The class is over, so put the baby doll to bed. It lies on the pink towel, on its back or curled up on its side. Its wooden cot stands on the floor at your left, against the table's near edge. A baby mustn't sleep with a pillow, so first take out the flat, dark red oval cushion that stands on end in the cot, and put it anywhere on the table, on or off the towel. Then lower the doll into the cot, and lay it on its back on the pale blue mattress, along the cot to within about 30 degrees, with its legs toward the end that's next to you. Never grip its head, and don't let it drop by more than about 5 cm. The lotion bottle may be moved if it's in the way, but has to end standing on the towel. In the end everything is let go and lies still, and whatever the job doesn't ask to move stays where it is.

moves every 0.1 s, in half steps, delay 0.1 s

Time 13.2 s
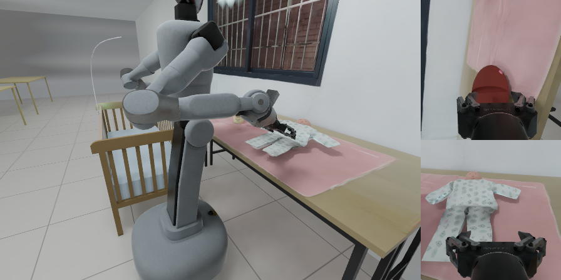C522 R583574454561558554565503424102e449533394 L458597673573544552473589463076e373522558

L505392477490502517526
L524378481490504517519
L525380478490504517505
L518426487495502511500
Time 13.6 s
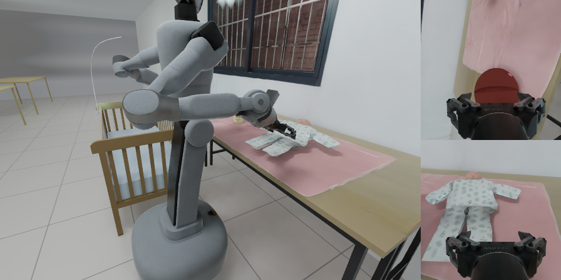C522 R583574454561558554565503424102e449533394 L456578668567558547462581455101e366506555

L515468494
L504496497
L502496500
L502496500
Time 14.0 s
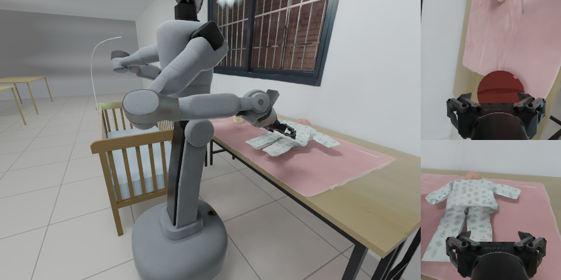C522 R583574454561558554565503424102e449533394 L458572667565560546459579454101e365500556

L502496500
L502496500
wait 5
R500508514497498505500
R500518526495496509500
R502522544493494511500e553506458
R503526548491494511500e577472417
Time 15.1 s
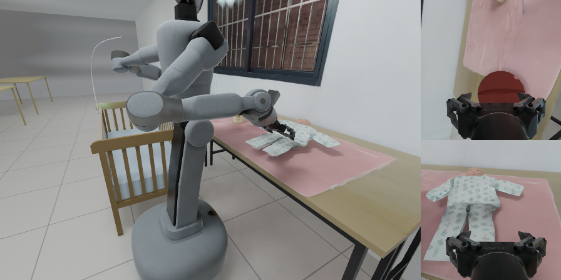C522 R582576456558561553566503425102e452534393 L458571667565560546459579454101e365500556

R499522549491492511500
R492518527493494509500
R493514521495494507500e563454441
R495514521495496507500e569456446
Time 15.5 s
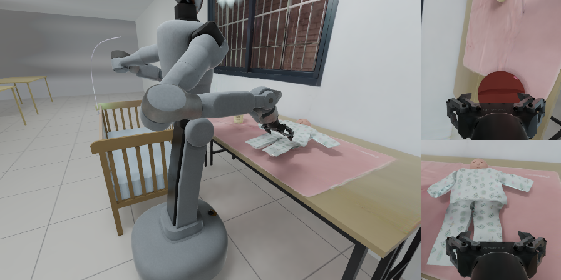C522 R583581464552568552567505426102e468527376 L458571667565560546459579454101e365500556

R497516521493496505500
R496514517495496505500
R498508516e549476475
R499508510497498505500e547474475
